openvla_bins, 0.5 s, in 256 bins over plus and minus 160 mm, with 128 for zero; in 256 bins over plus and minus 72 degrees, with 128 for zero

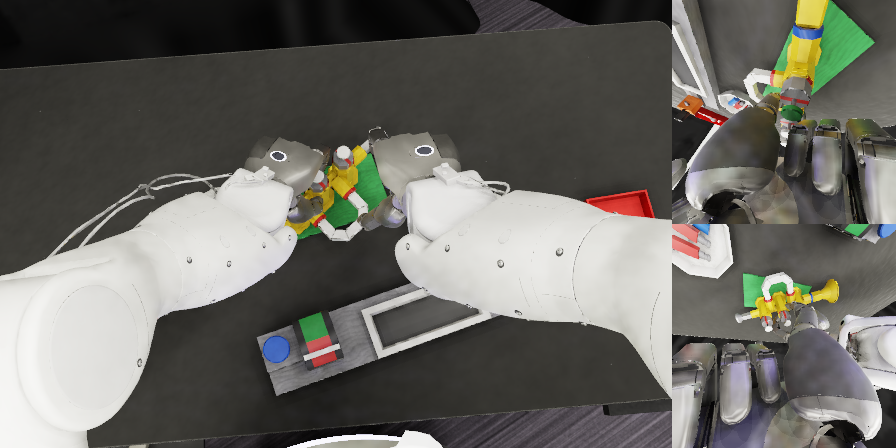R 54 -46 815, -17 21 96, -19 95 -24, 81, tips -60 -51 202, -59 -146 199, -28 -76 99, -8 -78 92, 10 -84 81. L -28 -53 926, 16 21 96, 0 -98 21, 29, tips -44 81 199, -43 121 200, -19 77 101, 2 79 94, 19 86 84. Camera 956, 0 -25 -97

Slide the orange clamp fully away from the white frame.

128 128 128 128 128 128 225 128 128 128 128 128 128 128 128 128 128 128 128 128 128 128 130 127 130 128 129 133 0 128 128 128 128 128 128 128 128 128 128 128 128 128 128 128
